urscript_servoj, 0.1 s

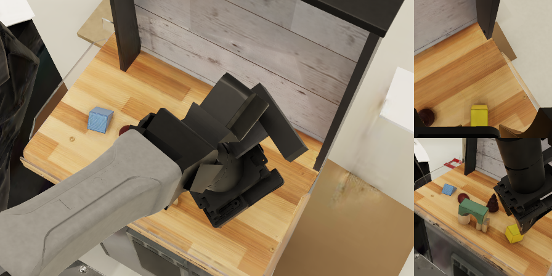R joints -11 92 62 -37 8 17, 324 -76 62, 37 -21 -90, -50 -86 0, 52. Camera 82 -197 841, 36 21 -91, 50 -87 0
servoj([-0.1986, 1.6015, 1.0892, -0.6383, 0.1373, 0.2987])
rq_move(75)

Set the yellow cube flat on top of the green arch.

servoj([-0.1980, 1.6758, 1.0418, -0.5337, 0.1392, 0.3013])
rq_move(71)
